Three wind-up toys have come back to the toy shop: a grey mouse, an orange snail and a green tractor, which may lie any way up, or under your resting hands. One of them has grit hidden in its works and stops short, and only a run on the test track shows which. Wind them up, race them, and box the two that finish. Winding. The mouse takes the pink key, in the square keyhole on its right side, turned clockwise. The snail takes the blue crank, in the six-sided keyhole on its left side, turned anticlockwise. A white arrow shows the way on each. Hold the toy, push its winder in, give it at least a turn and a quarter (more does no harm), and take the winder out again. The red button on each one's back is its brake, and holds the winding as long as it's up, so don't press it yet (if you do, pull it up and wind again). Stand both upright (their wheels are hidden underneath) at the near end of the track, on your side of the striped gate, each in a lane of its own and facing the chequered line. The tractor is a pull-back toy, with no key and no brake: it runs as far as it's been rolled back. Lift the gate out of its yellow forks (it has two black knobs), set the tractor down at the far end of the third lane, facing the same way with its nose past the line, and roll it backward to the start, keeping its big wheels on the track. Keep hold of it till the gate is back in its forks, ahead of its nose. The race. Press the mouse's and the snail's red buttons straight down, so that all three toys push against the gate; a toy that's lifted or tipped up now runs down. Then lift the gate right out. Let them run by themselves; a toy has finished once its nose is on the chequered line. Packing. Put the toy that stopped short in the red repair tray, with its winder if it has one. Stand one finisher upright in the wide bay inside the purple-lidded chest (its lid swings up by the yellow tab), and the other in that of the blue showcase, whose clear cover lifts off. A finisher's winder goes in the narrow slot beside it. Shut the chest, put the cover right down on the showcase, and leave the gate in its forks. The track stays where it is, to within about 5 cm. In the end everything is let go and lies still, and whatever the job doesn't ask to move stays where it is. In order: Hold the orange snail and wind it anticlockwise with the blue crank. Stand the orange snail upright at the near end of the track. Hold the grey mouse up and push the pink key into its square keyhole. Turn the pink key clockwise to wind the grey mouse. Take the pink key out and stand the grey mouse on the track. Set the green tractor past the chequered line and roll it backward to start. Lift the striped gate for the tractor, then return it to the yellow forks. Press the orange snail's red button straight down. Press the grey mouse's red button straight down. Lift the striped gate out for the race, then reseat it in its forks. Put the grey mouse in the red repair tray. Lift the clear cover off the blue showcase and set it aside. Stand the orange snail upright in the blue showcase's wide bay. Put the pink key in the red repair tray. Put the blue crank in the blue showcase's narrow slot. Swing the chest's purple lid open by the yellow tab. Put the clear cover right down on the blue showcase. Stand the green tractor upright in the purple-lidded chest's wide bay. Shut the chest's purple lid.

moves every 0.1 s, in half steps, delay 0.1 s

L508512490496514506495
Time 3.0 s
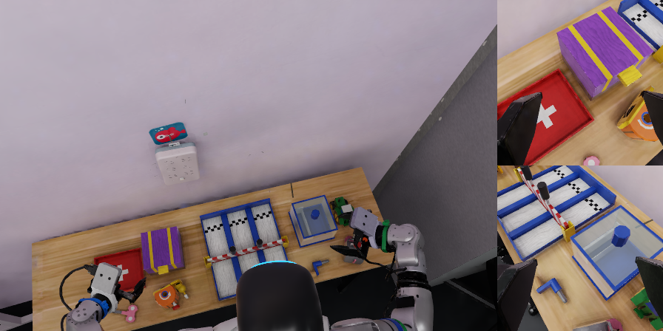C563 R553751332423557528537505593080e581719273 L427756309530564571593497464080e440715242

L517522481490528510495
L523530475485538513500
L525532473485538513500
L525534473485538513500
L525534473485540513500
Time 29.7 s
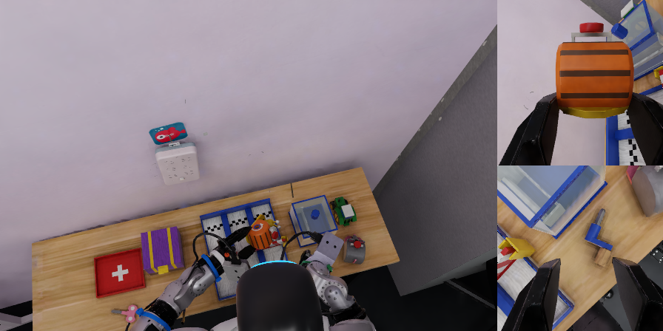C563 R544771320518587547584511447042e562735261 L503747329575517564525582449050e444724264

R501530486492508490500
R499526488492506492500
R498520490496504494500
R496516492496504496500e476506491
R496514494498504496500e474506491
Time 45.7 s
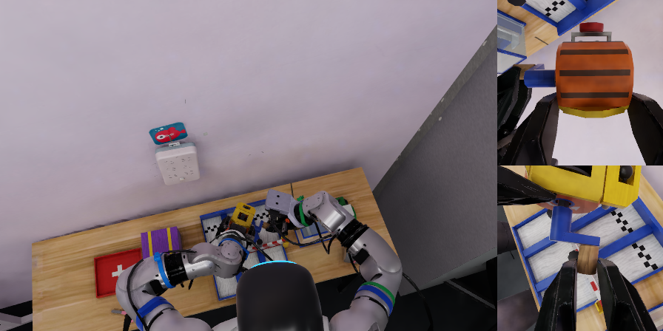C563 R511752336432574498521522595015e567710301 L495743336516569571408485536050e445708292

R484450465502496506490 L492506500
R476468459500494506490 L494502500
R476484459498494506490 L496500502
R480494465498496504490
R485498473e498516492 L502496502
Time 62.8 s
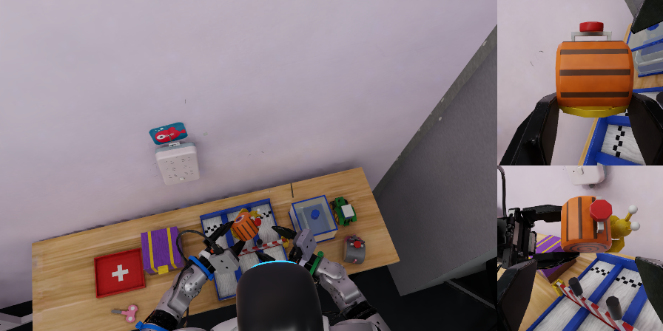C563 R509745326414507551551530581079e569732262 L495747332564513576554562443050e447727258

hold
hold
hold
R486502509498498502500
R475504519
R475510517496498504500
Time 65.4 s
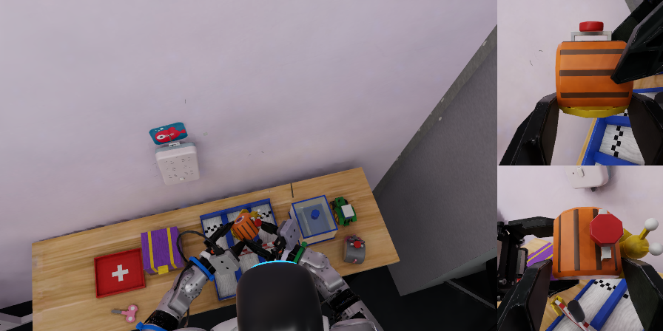C563 R500746332414505550549532581055e562734269 L495747332564513576554562443050e447727258

L502498500500500500518
L500500500500500500515
R504488504 L492510504
R504490504 L492510502
R502492504 L492510502
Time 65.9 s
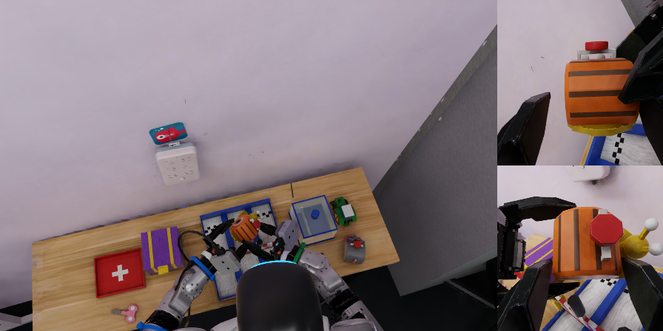C563 R499747332414507550549532581055e562734269 L496746332565511575554562444067e447727258

R502494504 L496506500
L477500483
L458494466498498502500
L441474471498498498500
L438456489498498496500
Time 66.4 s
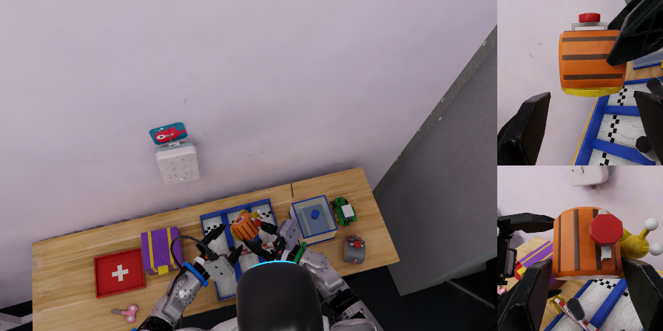C563 R500746332414506550549533581056e563734269 L489747328563516576554561442067e444723255

R495504480502490492490 L436448507498498494500
R490510461505482484490 L433446517498496494500
R488512455505480482490 L443452519500496494500
R485520445503476478490 L465470512
R485524439505472474490 L484486507
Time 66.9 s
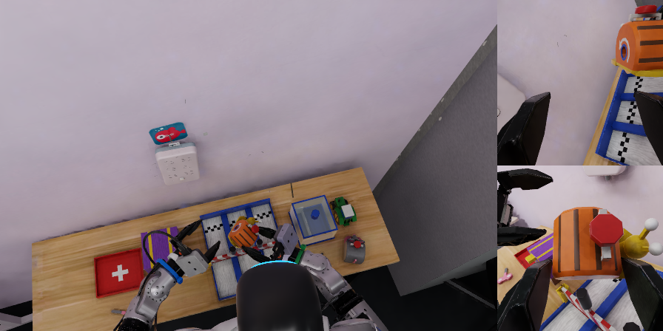C563 R498747327410512542543526586056e565733269 L477739330562516577556559442067e438717253

R481526435507468470490 L494494504
R481528437505468468490 L494496502
R483526443505468468490 L496496502
R482524449507468468490 L496496502
R484526457507468468490 L496496502
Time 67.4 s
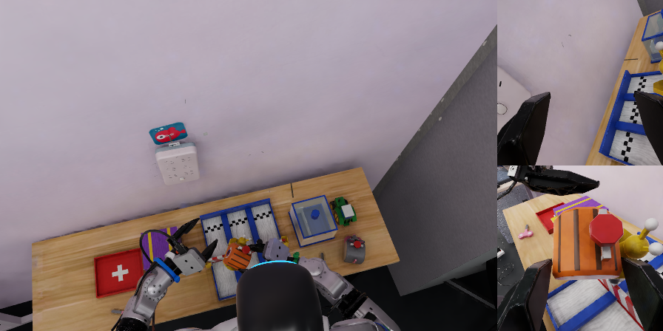C563 R494751315407529523527514595056e569731271 L476738330562515577557559442067e438717253

R486528463505468468490
R487530471505470468490
R487532475505470468490
R489532483505470468490
R488532491506470466490
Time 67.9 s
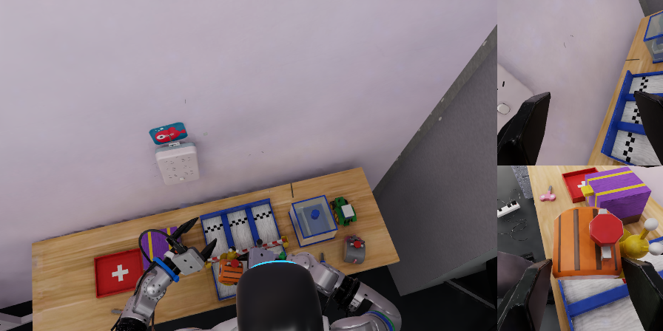C563 R490755308412548502504504600056e568728280 L476738330562515577557559443067e438717253

R490534500506472466490
R492536504506474466490
R494546506505476468490
R496554510505480472490
R502558510503488480490
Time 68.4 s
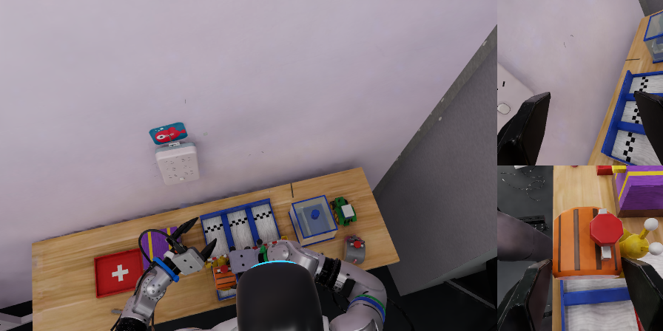C563 R486762307427567484480502598056e560725292 L476738330562515577557559443067e438717253

R506552510503496488490
R506542510502500494490
R504532510
R504528508
R504524508
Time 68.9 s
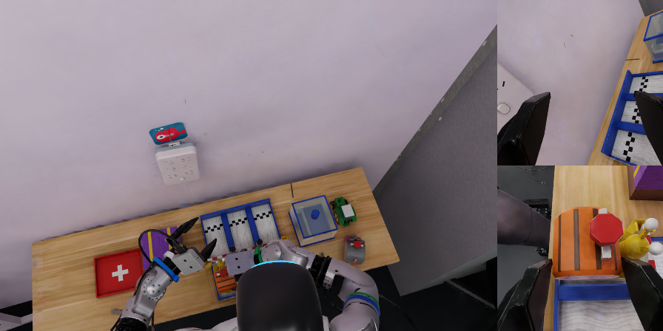C563 R486771307431570481476502597056e557726293 L476738330562515577557559443067e438717253

R502522508
R504522508
R504522506
R504518506
R502512506
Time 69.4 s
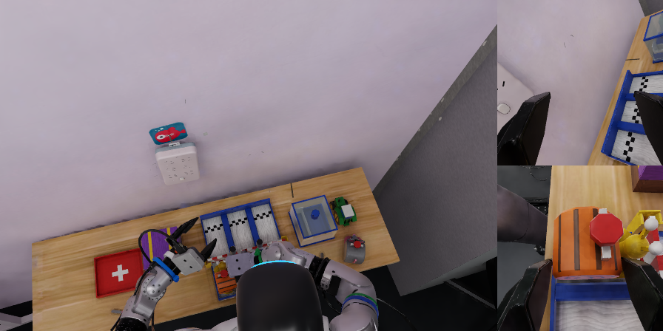C563 R486774308431570482476502597056e556727292 L476738330562515577557559443067e438717253

R502508506
R504506506
R504504506
R504504506
R504504506
